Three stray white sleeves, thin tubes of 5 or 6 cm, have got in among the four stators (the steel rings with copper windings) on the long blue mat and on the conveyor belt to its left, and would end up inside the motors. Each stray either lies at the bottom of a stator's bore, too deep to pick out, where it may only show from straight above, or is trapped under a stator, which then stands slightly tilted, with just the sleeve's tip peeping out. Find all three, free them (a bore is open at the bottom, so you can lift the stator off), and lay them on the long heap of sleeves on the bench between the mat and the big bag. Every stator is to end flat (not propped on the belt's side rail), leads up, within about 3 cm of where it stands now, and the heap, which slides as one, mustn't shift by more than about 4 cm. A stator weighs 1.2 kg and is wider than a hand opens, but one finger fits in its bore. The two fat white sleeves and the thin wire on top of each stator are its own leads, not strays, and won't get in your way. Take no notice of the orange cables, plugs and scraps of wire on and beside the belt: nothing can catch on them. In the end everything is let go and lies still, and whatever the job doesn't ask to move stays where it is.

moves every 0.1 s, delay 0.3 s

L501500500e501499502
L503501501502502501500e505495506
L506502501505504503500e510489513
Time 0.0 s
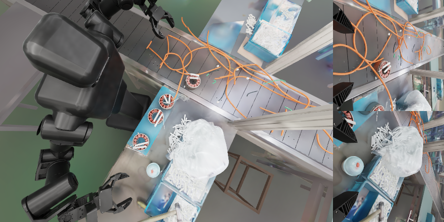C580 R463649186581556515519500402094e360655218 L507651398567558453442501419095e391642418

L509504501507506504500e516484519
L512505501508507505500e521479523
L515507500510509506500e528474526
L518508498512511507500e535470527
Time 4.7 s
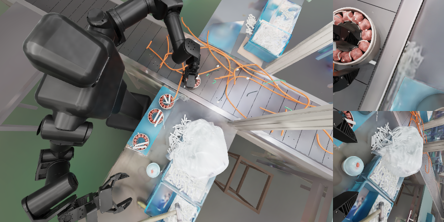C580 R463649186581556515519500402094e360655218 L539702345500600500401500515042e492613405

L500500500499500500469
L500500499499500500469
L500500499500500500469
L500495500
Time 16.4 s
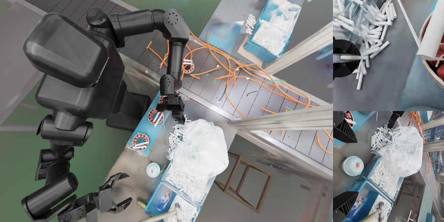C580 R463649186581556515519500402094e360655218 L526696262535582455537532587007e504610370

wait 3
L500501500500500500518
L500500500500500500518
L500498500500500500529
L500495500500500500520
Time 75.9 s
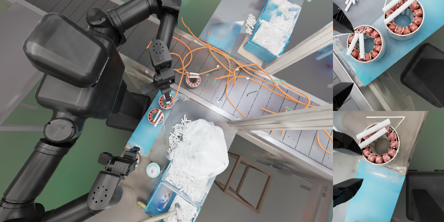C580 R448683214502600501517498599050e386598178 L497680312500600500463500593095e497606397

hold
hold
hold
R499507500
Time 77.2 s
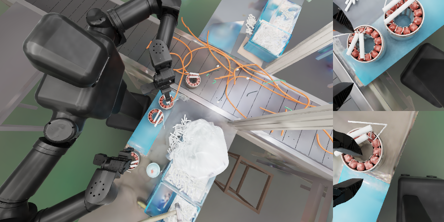C580 R444691213500600500515500599050e384598179 L497680312500600500463500593095e497606397

R500512501
R500511501
R500510500
R499509500
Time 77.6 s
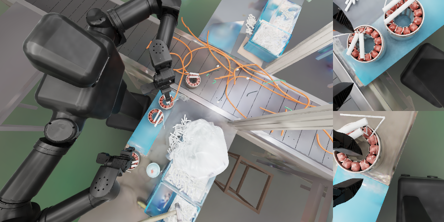C580 R444696213500600500515500599050e386599178 L497680312500600500463500593095e497606397

R499509500500500500491
R500508501500500500491
R500507501500500500493
R500504501500501500460
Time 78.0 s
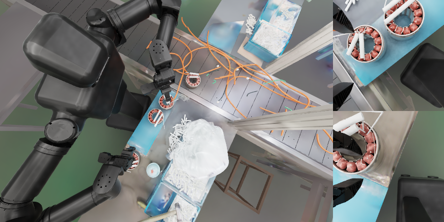C580 R444700213500600500514500599049e387600178 L497680312500600500463500593095e497606397

R500502501500501500460
R500500501500500500467
R500500502501500500473
R500500502501500500473
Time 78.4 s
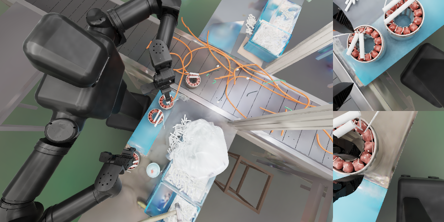C580 R444702213500600499515501599028e387600178 L497680312500600500463500593095e497606397

R500500502501500500473
R500495502
R500490502
R501486500
R504484497
R503489498
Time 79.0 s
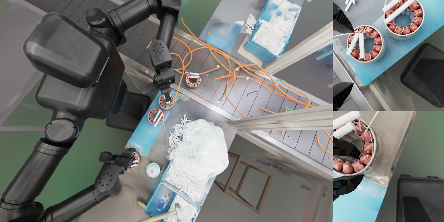C580 R443701214499600501515499599028e387600178 L497680312500600500463500593095e497606397

R503494498
R502497498
R502498498
R502498498
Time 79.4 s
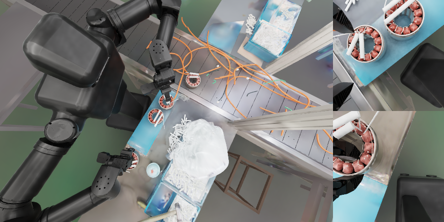C580 R443697214499600501515499599028e386599178 L497680312500600500463500593095e497606397

R502498498
R502498499
hold
hold
hold
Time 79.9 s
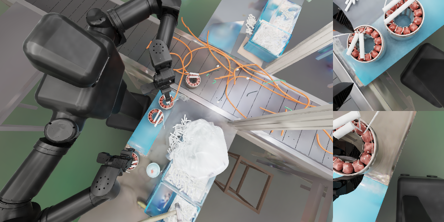C580 R444697213500600500515500599028e386599178 L497680312500600500463500593095e497606397

hold
R506501506500500499490e506503498
R521502521499499498490e522513494
R534503543500499497490e542525490
R536502560e553534492
R526500563502499501490e556536497
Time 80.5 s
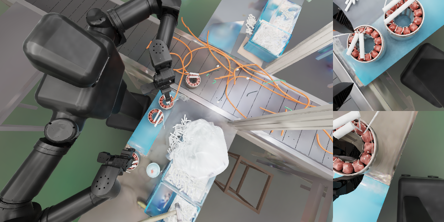C580 R447697215501600498515502599028e391602178 L497680312500600500463500593095e497606397

R516498556502499503490e548533502
R507498537e531523504
R501500517e512510502
R499500504
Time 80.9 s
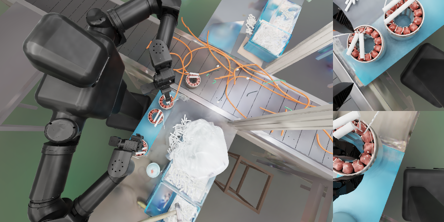C580 R459697238501600500515500599028e407612176 L497680312500600500463500593095e497606397

hold
hold
hold
hold
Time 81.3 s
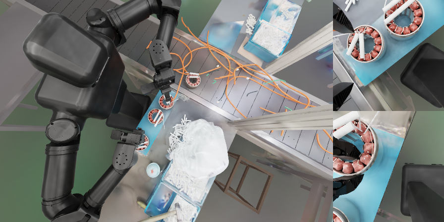C580 R459696242500600500515500599028e413617176 L497680312500600500463500593095e497606397

R500507501
R501513500
R499515501
R499511501
R499507501
R500504500500500500514
R499503500500501500514
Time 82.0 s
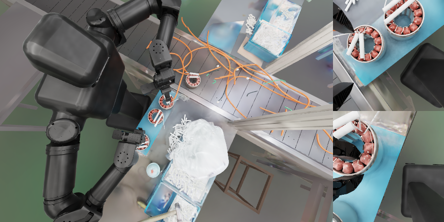C580 R459701242500600500514500599028e413618177 L497680312500600500463500593095e497606397

R499502500500501501513
R498502501500500501506
R499502500
R499502500
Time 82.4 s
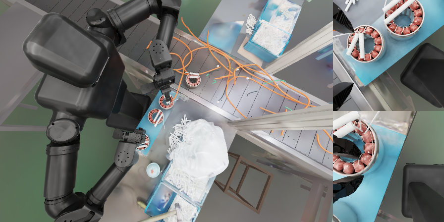C580 R459701242501600500515500599039e413619177 L497680312500600500463500593095e497606397

R498502500
R499502500
R499495500500500500510
R499488500500500500510
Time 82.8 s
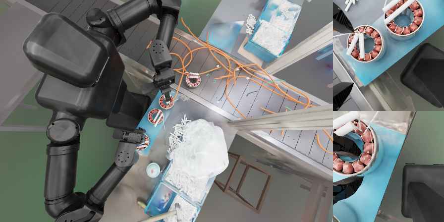C580 R459701242501600500515500599041e413618177 L497680312500600500463500593095e497606397

R501484500500500500508
R502484500
R501485499
R500485499
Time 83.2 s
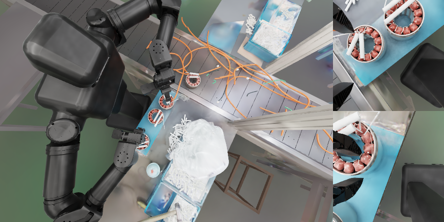C580 R459698243500600500515500599049e413617177 L497680312500600500463500593095e497606397

R501485499
R501485499
R501484499
R501485499
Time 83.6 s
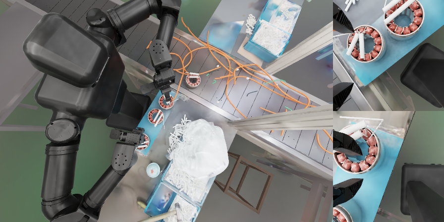C580 R459692243499600500515500599050e412616176 L497680312500600500463500593095e497606397

R501486499500500499540
R500485499500500499540
R500484499499500500537
R501484500499500500519
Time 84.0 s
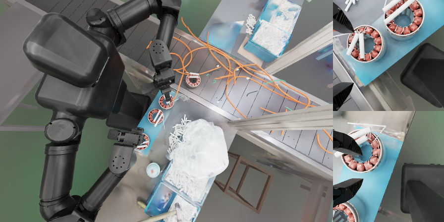C580 R459687243500600500515500599058e412614176 L497680312500600500463500593095e497606397

R502485501500500499508
R502490500
R501496499
hold
